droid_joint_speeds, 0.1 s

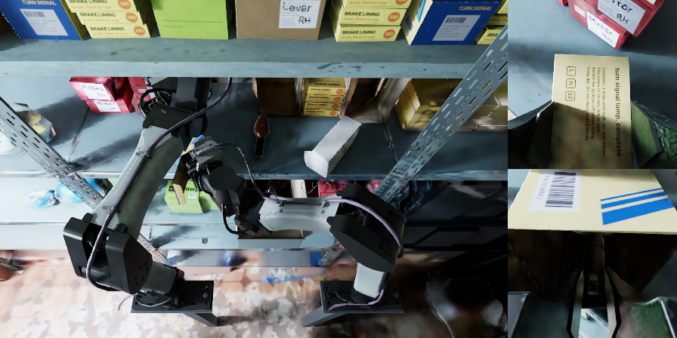R joints 64 105 62 39 28 2, 302 191 27, 81 58 -7, 58 -81 0, 22. L joints -17 84 84 -46 -45 -36, 376 247 100, 68 53 -51, 62 -79 0, 72. Camera -119 41 679, 52 -1 -85, 0 -100 1

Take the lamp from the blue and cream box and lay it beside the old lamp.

[0.00, 0.01, 0.02, -0.01, 0.00, 0.01, 1.00, 0.00, 0.00, 0.00, 0.00, 0.00, 0.00, 0.63]
